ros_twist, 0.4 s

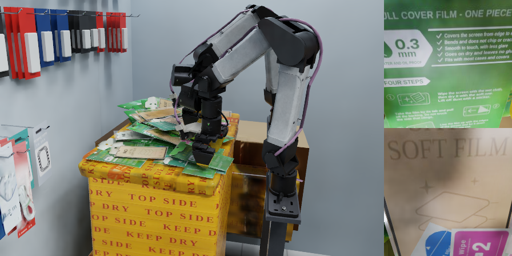R 289 -88 41, 8 8 -99, -18 -98 -10, 87. L 207 112 28, 1 -8 -100, -16 -98 7, 94. Camera 76 1036 513, 18 -90 -39, -98 -20 0

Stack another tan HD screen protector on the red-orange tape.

right_twist: {linear: {x: 0.000, y: 0.000, z: -0.002}, angular: {x: -0.01, y: 0.00, z: 0.00}}
right_gripper: {position: 0.082}
left_twist: {linear: {x: -0.002, y: 0.001, z: 0.001}, angular: {x: 0.00, y: 0.00, z: 0.00}}
left_gripper: {position: 0.094}
